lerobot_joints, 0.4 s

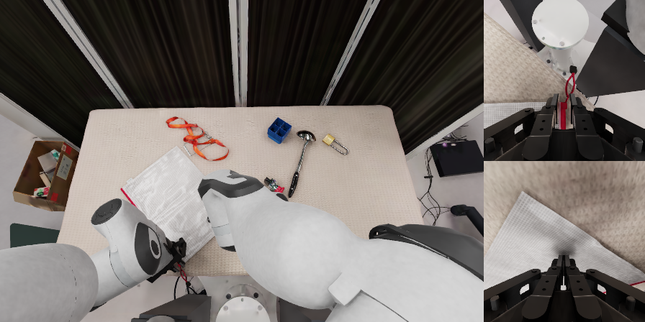R joints 41 22 5 -137 111 159 -11, 348 122 27, 7 57 -82, -99 11 -1, 1. L joints -7 -4 7 -174 -30 148 120, 207 216 35, -30 -27 -92, -68 73 0, 13. Camera 196 19 867, 39 1 -92, 2 -100 -1
{"right_j1.pos": 40.8, "right_j2.pos": 22.1, "right_j3.pos": 4.5, "right_j4.pos": -136.9, "right_j5.pos": 110.6, "right_j6.pos": 159.3, "right_j7.pos": -11.5, "right_grip.pos": 1, "left_j1.pos": -7.0, "left_j2.pos": -4.3, "left_j3.pos": 7.1, "left_j4.pos": -173.8, "left_j5.pos": -30.1, "left_j6.pos": 148.2, "left_j7.pos": 120.3, "left_grip.pos": 15}

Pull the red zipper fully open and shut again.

{"right_j1.pos": 40.9, "right_j2.pos": 24.2, "right_j3.pos": 4.1, "right_j4.pos": -136.4, "right_j5.pos": 111.3, "right_j6.pos": 159.5, "right_j7.pos": -12.9, "right_grip.pos": 0, "left_j1.pos": -8.3, "left_j2.pos": -4.6, "left_j3.pos": 6.4, "left_j4.pos": -174.6, "left_j5.pos": -32.7, "left_j6.pos": 148.5, "left_j7.pos": 120.2, "left_grip.pos": 0}
